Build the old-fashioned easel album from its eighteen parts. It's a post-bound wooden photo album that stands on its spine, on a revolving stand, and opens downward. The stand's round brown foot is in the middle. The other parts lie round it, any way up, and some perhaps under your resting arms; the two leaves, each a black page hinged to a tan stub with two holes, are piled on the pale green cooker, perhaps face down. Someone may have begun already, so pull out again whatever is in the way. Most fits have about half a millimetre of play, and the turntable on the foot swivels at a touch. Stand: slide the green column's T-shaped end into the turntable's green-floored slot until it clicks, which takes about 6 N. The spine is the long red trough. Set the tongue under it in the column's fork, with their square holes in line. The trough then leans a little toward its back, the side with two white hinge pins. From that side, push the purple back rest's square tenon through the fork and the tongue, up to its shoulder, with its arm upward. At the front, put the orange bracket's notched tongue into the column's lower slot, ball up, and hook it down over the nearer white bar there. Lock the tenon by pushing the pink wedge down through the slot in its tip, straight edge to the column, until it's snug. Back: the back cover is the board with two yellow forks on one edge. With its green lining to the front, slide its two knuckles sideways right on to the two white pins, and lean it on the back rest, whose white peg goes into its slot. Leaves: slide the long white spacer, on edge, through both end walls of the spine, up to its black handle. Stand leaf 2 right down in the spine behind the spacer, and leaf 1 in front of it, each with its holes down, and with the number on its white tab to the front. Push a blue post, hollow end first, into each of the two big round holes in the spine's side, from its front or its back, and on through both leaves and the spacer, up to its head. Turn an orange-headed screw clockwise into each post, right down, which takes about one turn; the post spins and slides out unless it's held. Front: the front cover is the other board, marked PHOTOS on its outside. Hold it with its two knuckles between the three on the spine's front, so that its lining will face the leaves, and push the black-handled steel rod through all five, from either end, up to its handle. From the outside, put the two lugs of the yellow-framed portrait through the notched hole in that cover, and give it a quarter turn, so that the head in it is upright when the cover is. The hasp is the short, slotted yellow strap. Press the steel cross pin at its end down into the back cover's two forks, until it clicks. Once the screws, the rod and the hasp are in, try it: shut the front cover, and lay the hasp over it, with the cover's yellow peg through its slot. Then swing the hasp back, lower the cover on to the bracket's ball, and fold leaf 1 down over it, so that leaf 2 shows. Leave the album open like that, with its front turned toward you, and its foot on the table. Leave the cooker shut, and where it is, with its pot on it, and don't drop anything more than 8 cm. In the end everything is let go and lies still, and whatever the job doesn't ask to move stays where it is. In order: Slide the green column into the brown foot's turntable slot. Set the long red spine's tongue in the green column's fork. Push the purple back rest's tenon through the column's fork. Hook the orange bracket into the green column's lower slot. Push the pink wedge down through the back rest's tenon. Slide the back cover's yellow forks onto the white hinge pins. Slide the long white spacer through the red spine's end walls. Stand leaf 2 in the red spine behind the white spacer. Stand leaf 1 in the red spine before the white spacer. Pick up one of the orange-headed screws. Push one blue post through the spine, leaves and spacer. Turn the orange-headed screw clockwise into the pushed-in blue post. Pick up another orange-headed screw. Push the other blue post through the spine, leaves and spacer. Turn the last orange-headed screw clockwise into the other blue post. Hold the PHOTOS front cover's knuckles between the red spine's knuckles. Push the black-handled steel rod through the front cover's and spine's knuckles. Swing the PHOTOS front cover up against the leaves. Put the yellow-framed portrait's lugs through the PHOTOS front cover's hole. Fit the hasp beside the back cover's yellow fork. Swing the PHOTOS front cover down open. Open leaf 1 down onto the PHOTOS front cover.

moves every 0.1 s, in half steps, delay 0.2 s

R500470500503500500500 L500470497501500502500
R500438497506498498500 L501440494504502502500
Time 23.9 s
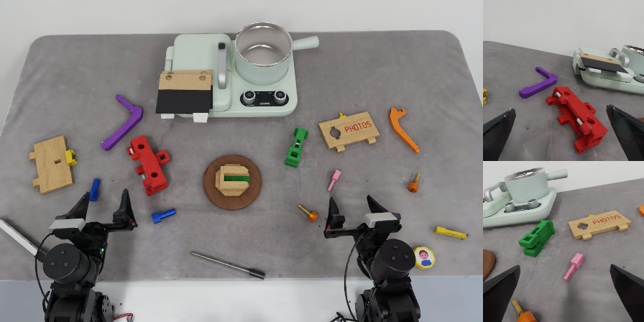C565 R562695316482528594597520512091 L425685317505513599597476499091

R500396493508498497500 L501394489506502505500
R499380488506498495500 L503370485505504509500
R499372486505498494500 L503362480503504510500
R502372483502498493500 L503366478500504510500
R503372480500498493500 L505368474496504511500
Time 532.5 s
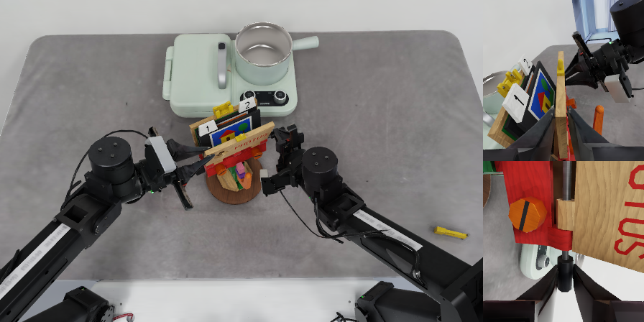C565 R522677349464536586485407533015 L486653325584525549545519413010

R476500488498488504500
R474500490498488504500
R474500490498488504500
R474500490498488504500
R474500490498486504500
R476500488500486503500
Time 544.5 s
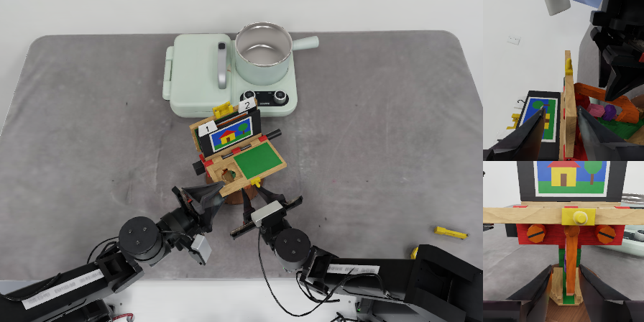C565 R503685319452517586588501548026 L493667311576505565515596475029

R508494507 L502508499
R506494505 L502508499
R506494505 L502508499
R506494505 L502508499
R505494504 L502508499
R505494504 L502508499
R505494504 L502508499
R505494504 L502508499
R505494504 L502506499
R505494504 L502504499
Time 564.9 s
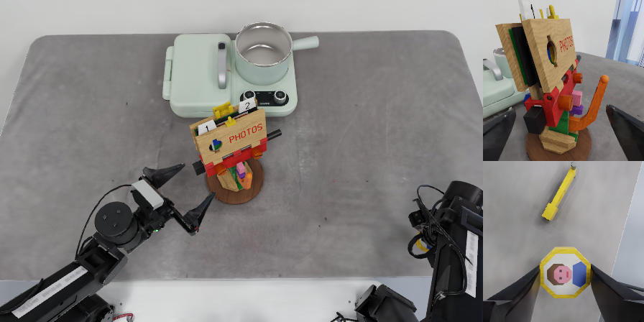C565 R607703300532594515534503406048 L478670321575506566566493425090

R453432609521444469490 L479464506514538489500
R438430600522446470490 L476474498514534495500
R431428594525448470490 L475482494512528499500
R419428585528452474490 L478488494507522500500
R411428578529454475490 L482494496506516501500
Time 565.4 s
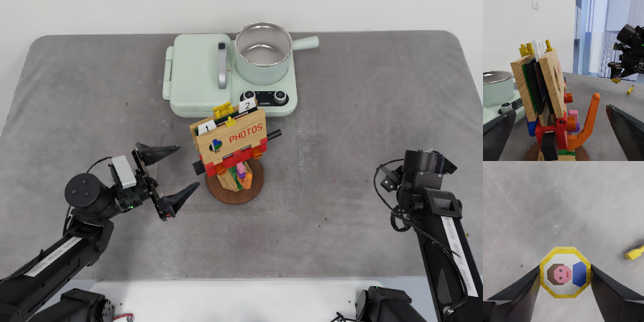C565 R593689324537580547575504434048 L472663323590495544543497410090

R403428567531456478490 L490498497503508500500
R398426558533456480490
R393428547532458483490
R388428541535460486490
R382432530534462489490
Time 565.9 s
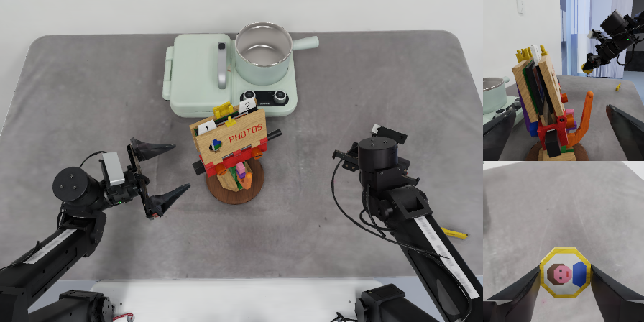C565 R565673340521558578596501473048 L470663323593494537537499407090

R379436523534464492490
R376442509534466494490
R374446501533466497490
R373456492531466501490
R372462485531466504490
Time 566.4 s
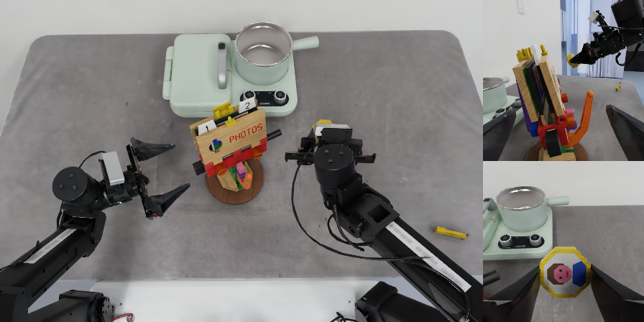C565 R534662342496536593600498505048 L470663323593494537537499407090

R372470472530468507490
R373476466533468510490
R384486461530470512490
R393492456528472514490
R416498456524476515490
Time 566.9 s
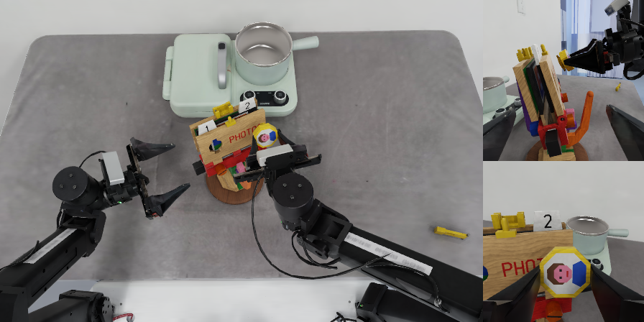C565 R506660335471517594595498530048 L470663323593494537537499407090

R433502458521478514490
R453500468516484511490
R466498476512486509490
R482496486508492507490
R491496495504496505490
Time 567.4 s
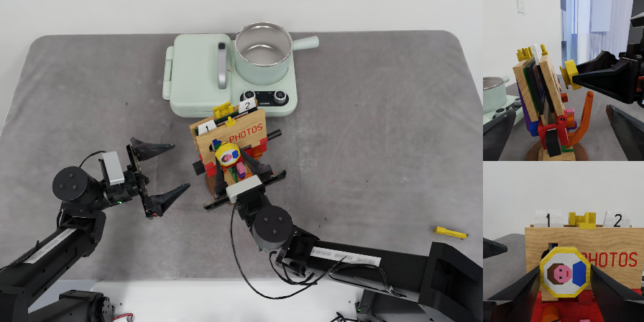C565 R491662327456502590590499544048 L470663323593494537537499407090

R495494496
R498498497
R498498497
R498498497
R498498497
R498498497
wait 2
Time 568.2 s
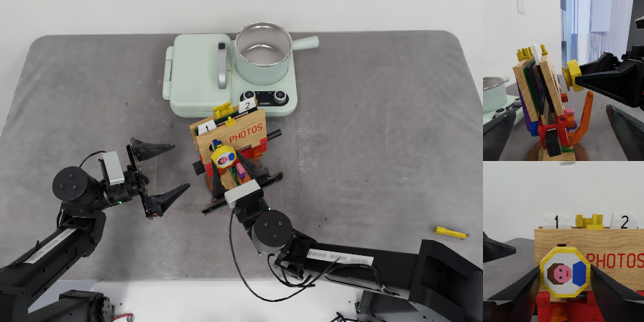C565 R490661326455499589589500545048 L470663323593494537537499407090

hold
R496500505
R493502510
R493502510
R493500513
R493500513
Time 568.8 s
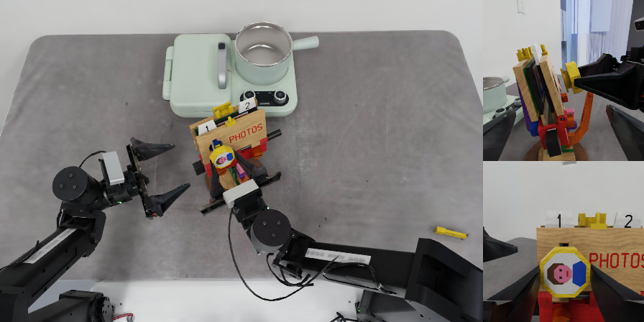C565 R489662327454500589589500546048 L470663323593494537537499407090

R495500509
R496498505
R498496504
R500496503
R500496503
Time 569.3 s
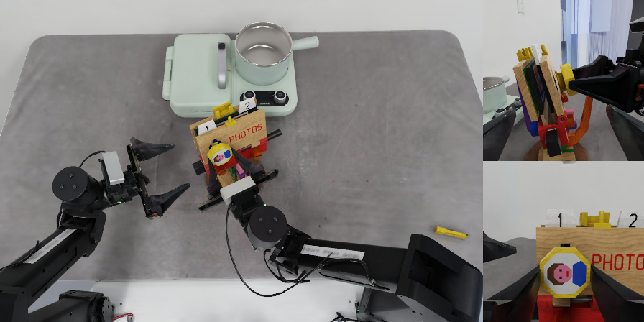C565 R488663328454500589589500546048 L470663323593494537537499407090

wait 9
R501502502
hold
hold
hold
hold
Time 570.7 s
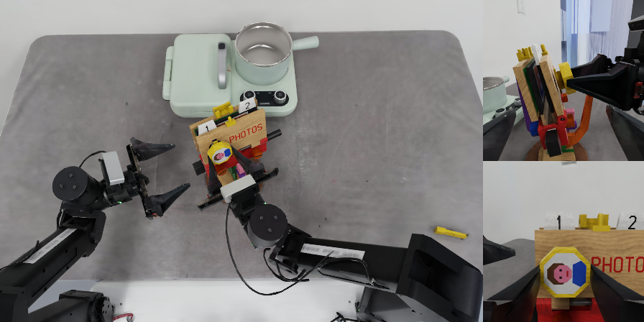C565 R488662329454499589589500546048 L470663323593494537537499407090

R498502504500498500506
R495504509
R494504512
R493502510
R493504510
R495504509
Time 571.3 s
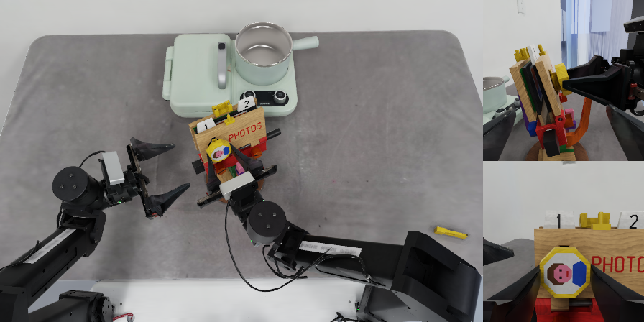C565 R487663331454499589589501546048 L470663323593494537537499407090

R496504505
R500504503
R498504501
R498504501
R500504500
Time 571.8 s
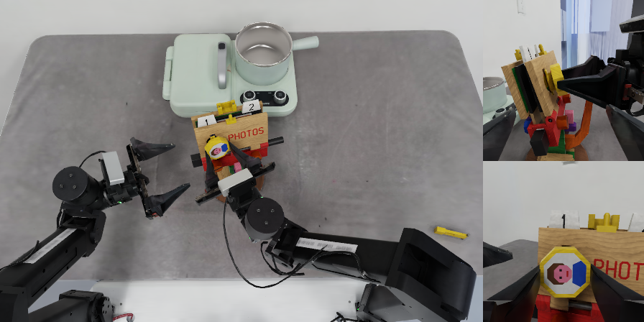C565 R486663332453499588588501547048 L470663323593494537537499407090

R500504500
R500504500
R500504500
R500504500
R501504502
R501504502
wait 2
R504502495499504498490
R504500489498506497490
R505500491498506497490
R505498491498506497490
R507492490499508498490
R507490492500506500490
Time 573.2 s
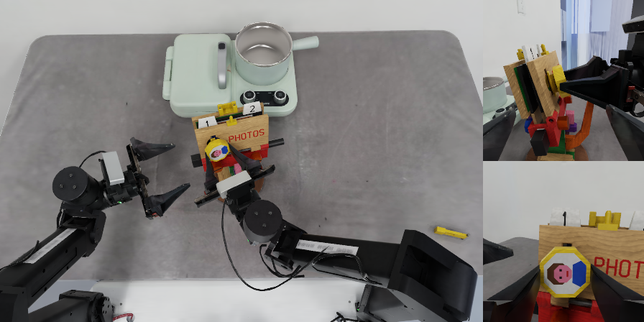C565 R487664330456502590590499544048 L470663323593494537537499407090

R505488496
R502490499
R502490499
R502490499
R502490499
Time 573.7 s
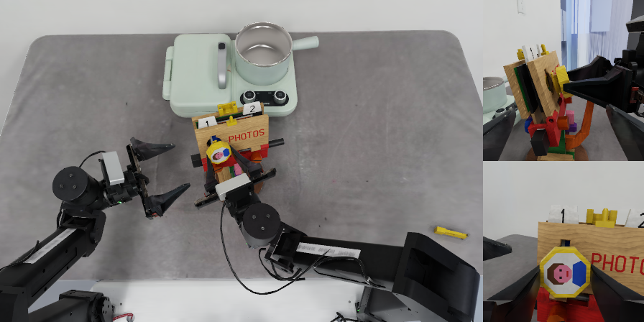C565 R487663330458502591591499542048 L470663323593494537537499407090

R502490499
R502490499
R502490499
R502490499
R499492498
R499494498
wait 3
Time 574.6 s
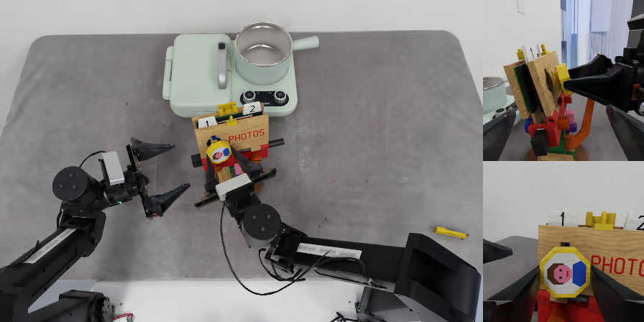C565 R487663329458502591591499542048 L470663323593494537537499407090

L497514510494504499460
L493530520490508500460
L487544525487510500465
L484546522489512499484
L488538517493510498494
L489530511496510498500
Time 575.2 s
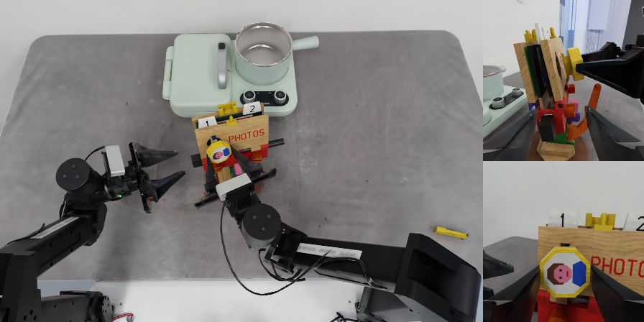C565 R487662329458501591591500542048 L467671328594497533533490406041

L490524507496508498500
L491522505494506499500
L494518502497506500500
L496516501
L496514501497504500500
